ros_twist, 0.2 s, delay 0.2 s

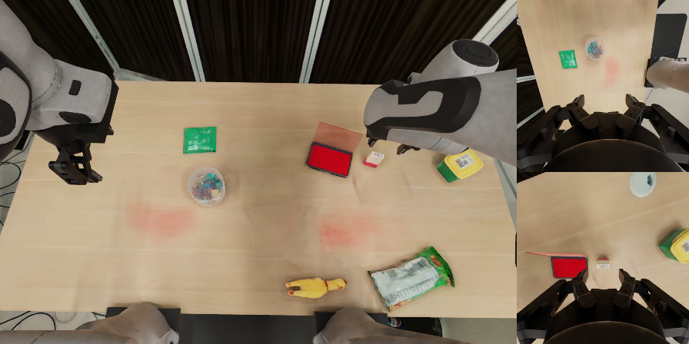R 464 -351 119, 1 0 -100, -28 -96 -1, 65. L 330 261 320, -2 1 -100, -100 0 2, 85. Camera 116 -22 793, 37 0 -93, 2 -100 1

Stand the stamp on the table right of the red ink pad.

right_twist: {linear: {x: 0.001, y: 0.001, z: 0.002}, angular: {x: 0.00, y: 0.00, z: 0.00}}
right_gripper: {position: 0.065}
left_twist: {linear: {x: 0.000, y: 0.000, z: 0.000}, angular: {x: 0.00, y: 0.00, z: 0.00}}
left_gripper: {position: 0.085}
